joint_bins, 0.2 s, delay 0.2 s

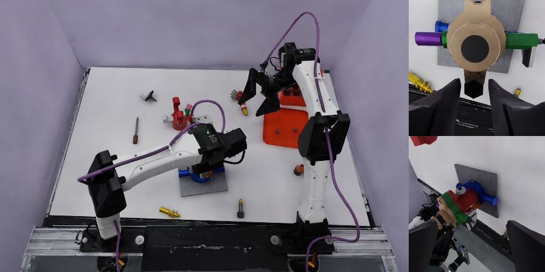R joints 5 129 130 -83 -40 13, 410 -148 196, 4 66 -75, -6 -75 -66, 81. L joints -64 105 97 -76 -29 -79, 204 10 168, 48 15 -86, 29 -96 0, 33. Camera -166 15 965, 51 0 -86, 0 -100 0

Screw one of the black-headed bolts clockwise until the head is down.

128 128 128 128 128 128 240 128 128 128 128 128 128 53
